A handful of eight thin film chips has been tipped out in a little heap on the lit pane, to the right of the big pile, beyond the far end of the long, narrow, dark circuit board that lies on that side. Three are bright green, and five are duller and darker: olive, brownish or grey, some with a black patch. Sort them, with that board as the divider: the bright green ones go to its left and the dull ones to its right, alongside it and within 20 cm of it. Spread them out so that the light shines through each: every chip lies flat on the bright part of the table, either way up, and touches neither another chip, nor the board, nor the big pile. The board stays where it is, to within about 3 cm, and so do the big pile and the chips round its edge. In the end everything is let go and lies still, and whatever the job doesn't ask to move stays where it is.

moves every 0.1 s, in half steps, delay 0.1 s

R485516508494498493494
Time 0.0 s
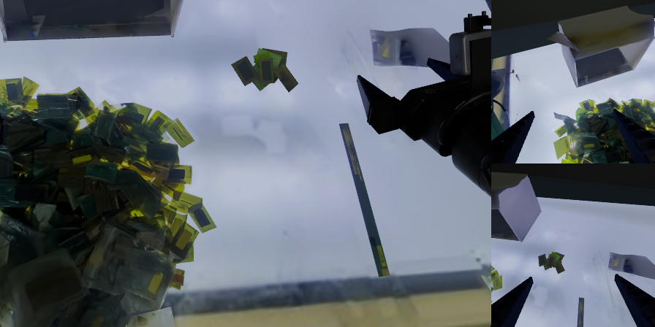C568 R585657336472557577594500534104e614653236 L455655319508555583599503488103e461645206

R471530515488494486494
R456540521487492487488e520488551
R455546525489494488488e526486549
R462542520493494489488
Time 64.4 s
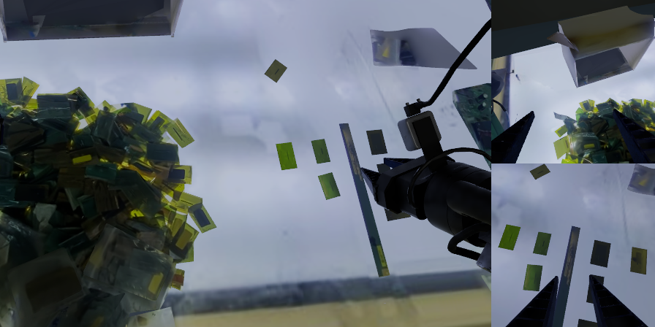C568 R595701319475582551589499545040e661618251 L455655319508555583599503488103e461645206

R457492560497482497500
R473496541500490498500
R473500540498490499500
R461504544495484497500
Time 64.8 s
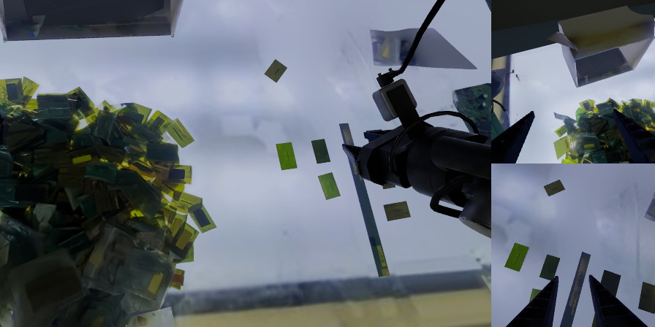C568 R586701329471584545583498556040e654619262 L455655319508555583599503488103e461645206

R455496560497482497500
R473498540498490499500
R473500541500490498500e464510529
R462506546497484497500e450512539
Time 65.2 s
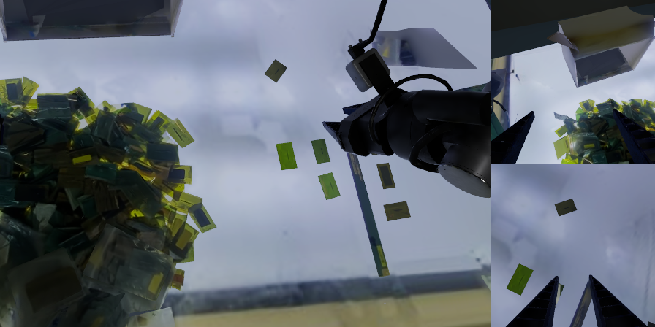C568 R578701338467586540575498566040e646619271 L455655319508555583599503488103e461645206

R454500558496484499500
R475500541498492499500
R478504538498492499500
R472508538497486497500
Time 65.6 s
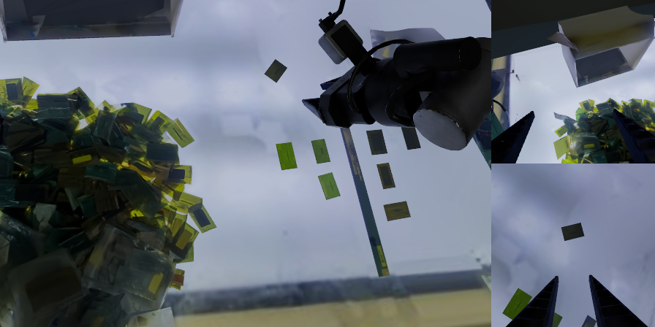C568 R571701347465587535568499573040e636620278 L455655319508555583599503488103e461645206

R473502540497488497500
R478504530498490499500
R487504524
R490506519498494499500
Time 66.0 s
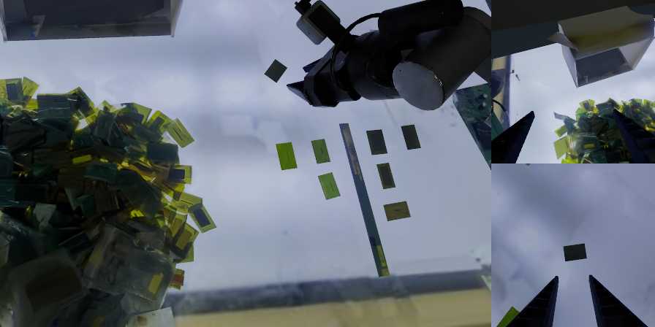C568 R567702352463588531563499578040e628619283 L455655319508555583599503488103e461645206

R489506515498490499500
R493504514498494499500
R497504511498496499500
R494502510498494499500
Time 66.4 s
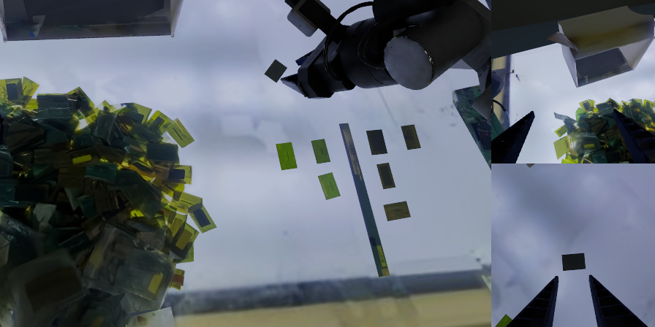C568 R565703355463589527558499582040e622619285 L455655319508555583599503488103e461645206

R494504510
R494502510498496500500
R494502510498494500500
R498500509
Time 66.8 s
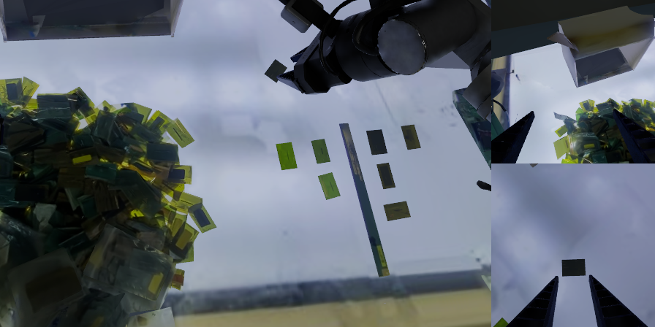C568 R563704356462589525554500584040e619619286 L455655319508555583599503488103e461645206

hold
hold
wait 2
R494510501
R490524500
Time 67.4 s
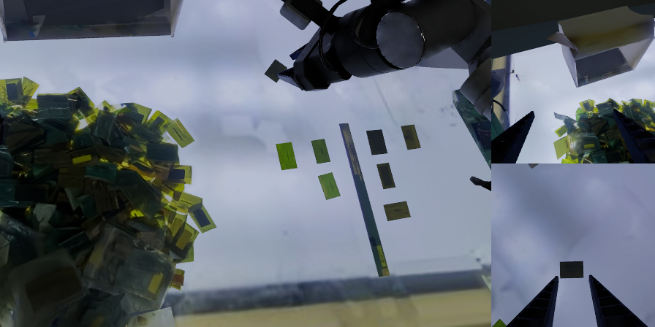C568 R563705357462589524554500584040e617619286 L455655319508555583599503488103e461645206

R492524500
R499520502
R500514502
R500508502
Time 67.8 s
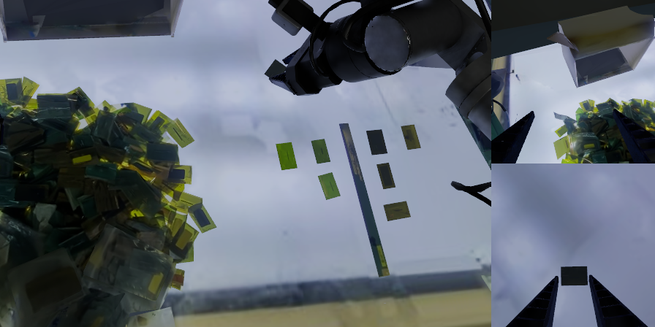C568 R562709356462589524554501584040e613620286 L455655319508555583599503488103e461645206

R500504502502500500494
R502502500500500500494
R501502498500500500488
R504502499500502498488
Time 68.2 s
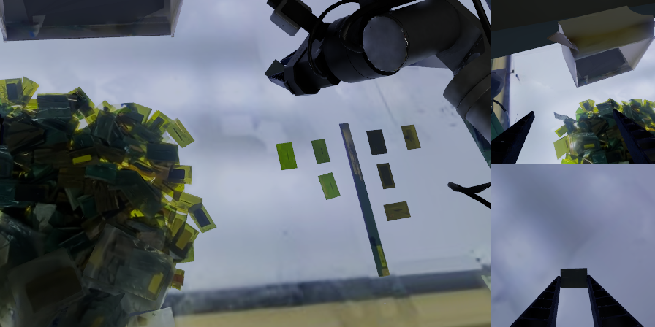C568 R562709357462589525555500584032e613620286 L455655319508555583599503488103e461645206

R504504499500500498488
R502502500500500500494
R502502500500500500494
R503492497500500500494
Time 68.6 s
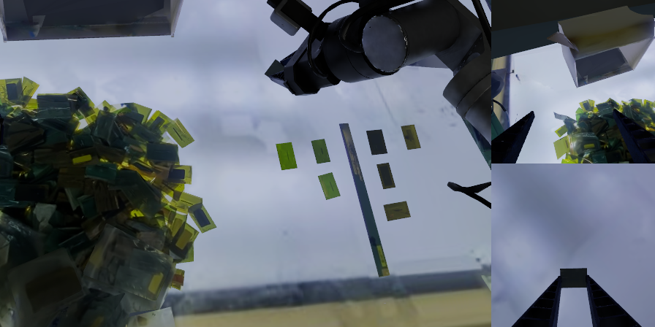C568 R562709357462589525555500584032e615620286 L455655319508555583599503488103e461645206

R505482497500500500504
R520468489500516498500
R533460482500532498500
R538466470500528500500
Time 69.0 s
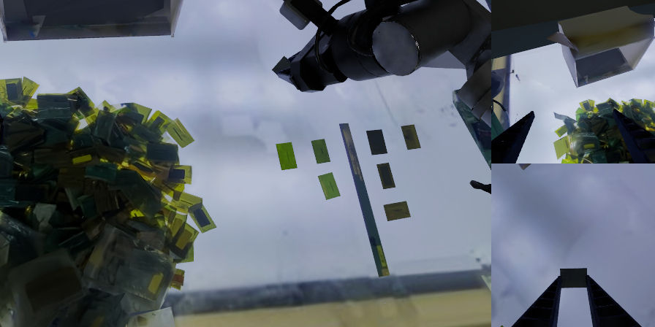C568 R566702356466589529566500575032e621619285 L455655319508555583599503488103e461645206

R537478466500520500500
R536488471500516498500
R528488479500512500500
R516494488
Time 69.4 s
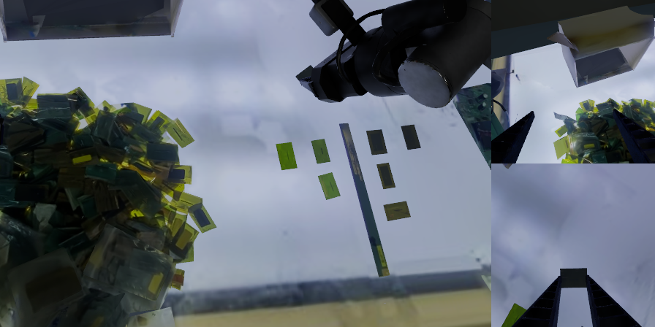C568 R573698350470589534575501566032e632617282 L455655319508555583599503488103e461645206

R516498490500508500500
R518498489498512500500
R518498489500510498500
R515498492500510500500
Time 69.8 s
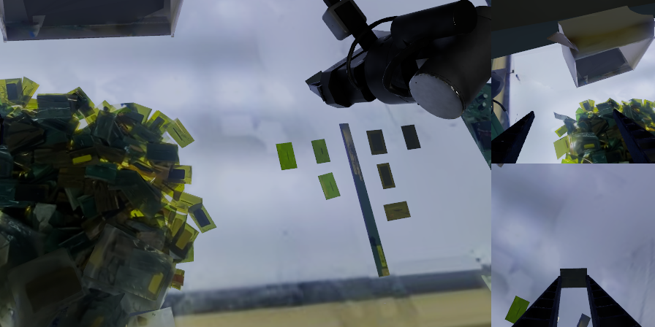C568 R576698349473590535580501560032e636617280 L455655319508555583599503488103e461645206

R512500491500508500500e509510487
R515500492500506498500
R508498490498506500500
R509498494500508500500
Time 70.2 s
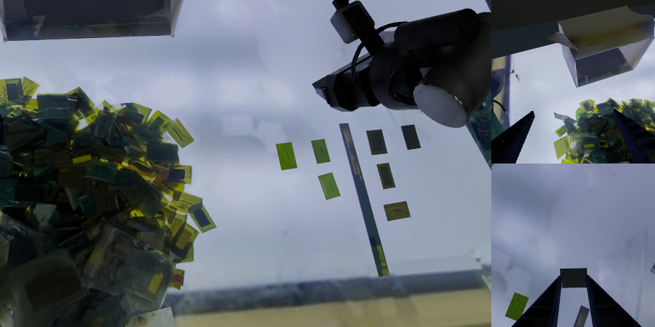C568 R577697347474590536583501556032e638618279 L455655319508555583599503488103e461645206

R511500495
R505502497
R506500499
R504500499
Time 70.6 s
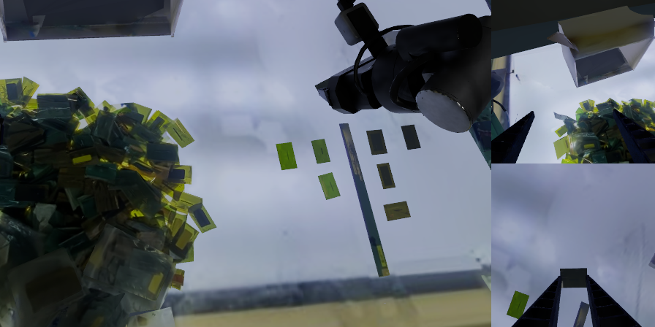C568 R579697346476590537584501554032e640618277 L455655319508555583599503488103e461645206

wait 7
R522502489500508500500
R541504476500514500500
R555508462500512500500
R556506460498510500500
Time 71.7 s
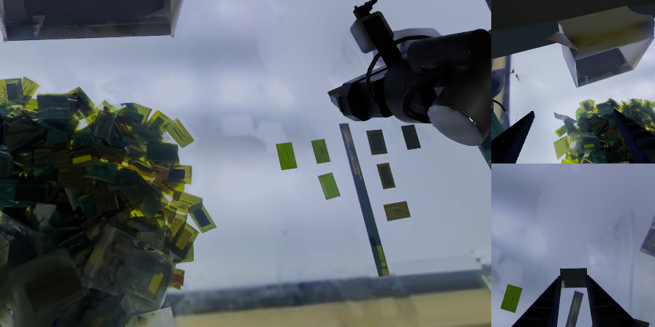C568 R586698342479590539588500547032e645617274 L455655319508555583599503488103e461645206

R549506465498508500500
R545506466500508502500
R553508463500510500500
R555510462500510500500
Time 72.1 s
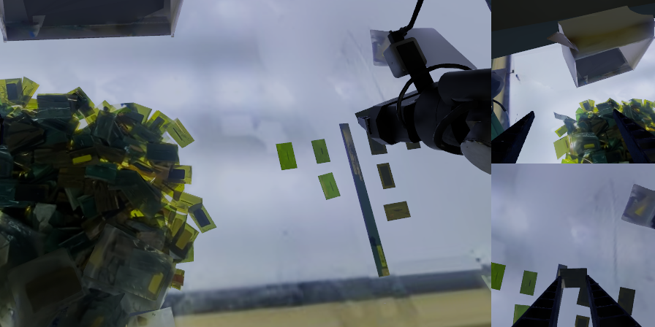C568 R598699335482590540591501540032e654615266 L455655319508555583599503488103e461645206

R551510463500510500500
R554514460498510500500
R551512465500508502500e530492456
R553516465500510500500e528496454
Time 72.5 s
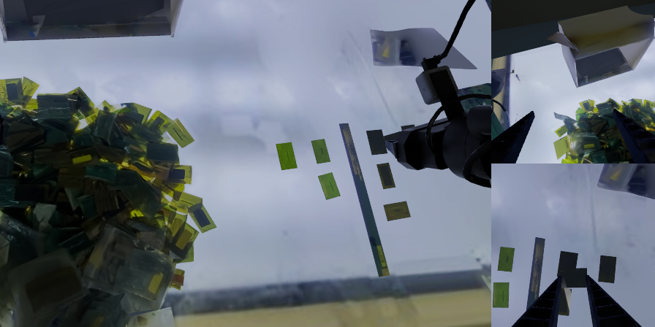C568 R610701327485590541594501534032e661612258 L455655319508555583599503488103e461645206

R553520463498512500500
R540516472500510500500
R532520478500510500500
R528526479500512502500
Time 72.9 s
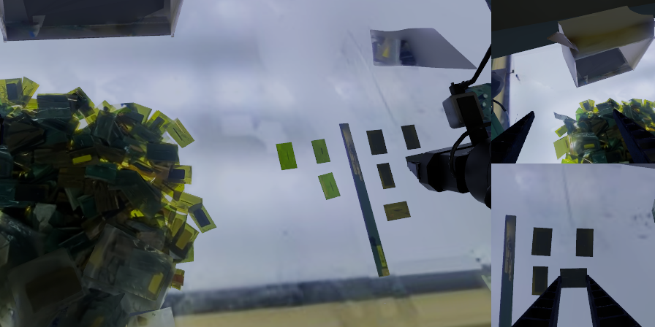C568 R619705321488590542597501526032e665611251 L455655319508555583599503488103e461645206

R520522487500510500500
R507514494
R498506500500500500514
R500504500498500500510
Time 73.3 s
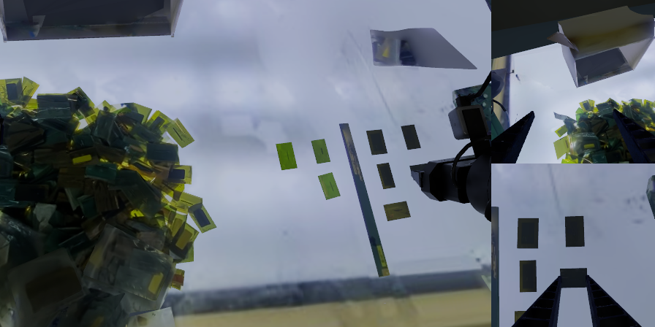C568 R621708320490590542598501522040e665612249 L455655319508555583599503488103e461645206

R500504498498500500505
R498502500
hold
hold
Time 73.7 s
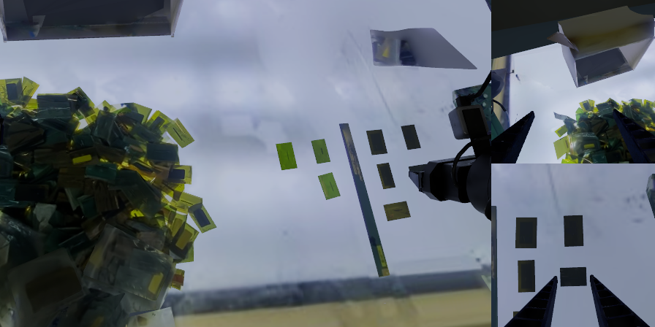C568 R621708319490590542598501522043e666611249 L455655319508555583599503488103e461645206

R498490499
R496480499
R491460498500498500540
R487446497498498500540
R471432492498500499540
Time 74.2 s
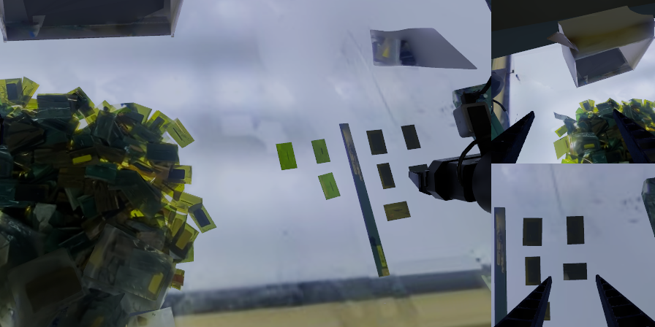C568 R620700318491591540598500521082e667607251 L455655319508555583599503488103e461645206

R462424487498500499527
R448426480498498500514
R445430478498498499500
R448444480
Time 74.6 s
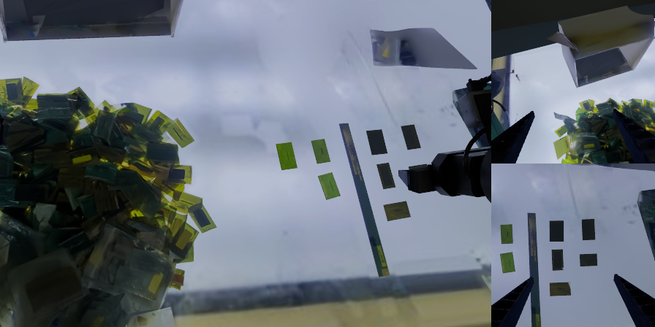C568 R612687314492592538598499521102e667604253 L455655319508555583599503488103e461645206

R453456485498498500500e486516518
R473478490e490516511
R488492501
hold
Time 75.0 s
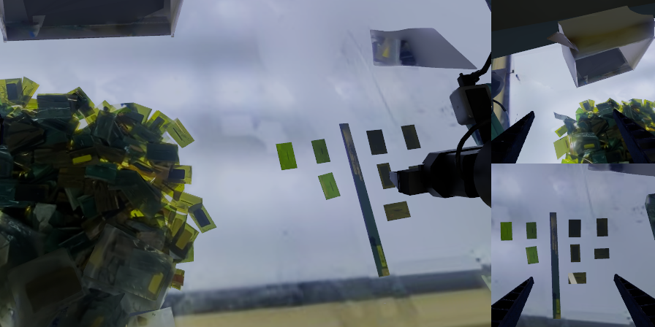C568 R606682312492593537598500522102e665605256 L455655319508555583599503488103e461645206

hold
hold
hold
hold
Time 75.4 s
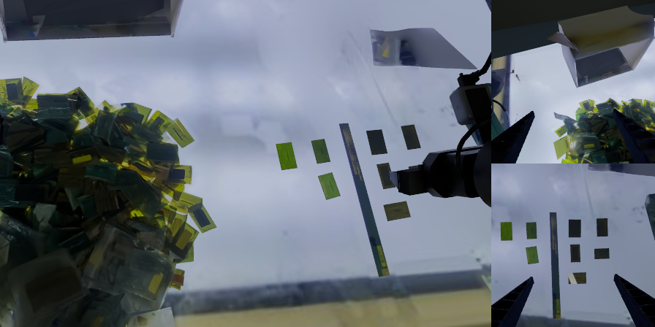C568 R606682312492593537598500522102e665605256 L455655319508555583599503488103e461645206

hold
hold
hold
hold
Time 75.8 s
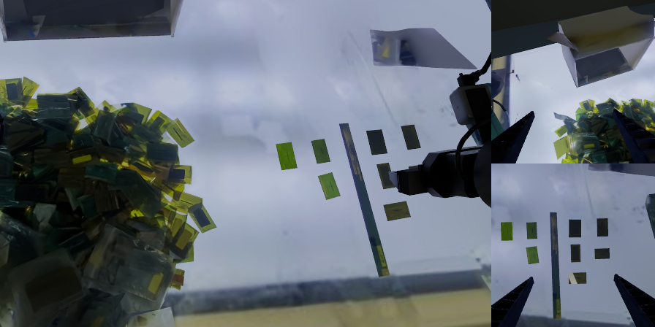C568 R606682312492593537598500522102e665605256 L455655319508555583599503488103e461645206

hold
hold
hold
hold
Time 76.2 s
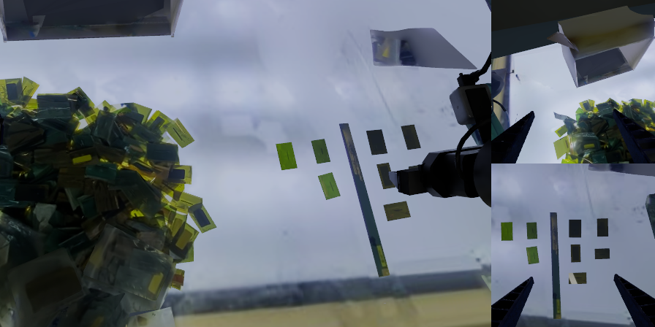C568 R606682312492593537598500522102e665605256 L455655319508555583599503488103e461645206

done
